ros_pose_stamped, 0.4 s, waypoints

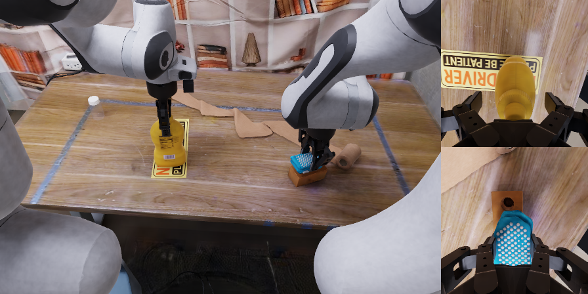R 442 -232 93, 0 1 -100, -92 -39 -1, 41. L 492 167 153, 1 0 -100, -99 -16 -1, 85. Camera -177 -2 731, 71 2 -70, 5 -100 3
right_pose: {position: {x: 0.4415, y: -0.2319, z: 0.0932}, orientation: {x: -0.834, y: 0.551, z: 0.001, w: 0.005}}
right_gripper: {position: 0.0409}
left_pose: {position: {x: 0.4916, y: 0.1673, z: 0.1533}, orientation: {x: -0.760, y: 0.650, z: -0.003, w: 0.002}}
left_gripper: {position: 0.0849}

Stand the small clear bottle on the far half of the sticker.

right_pose: {position: {x: 0.4605, y: -0.2446, z: 0.0637}, orientation: {x: -0.841, y: 0.541, z: -0.001, w: 0.001}}
right_gripper: {position: 0.0008}
left_pose: {position: {x: 0.5278, y: 0.2251, z: 0.1978}, orientation: {x: -0.760, y: 0.650, z: -0.002, w: 0.001}}
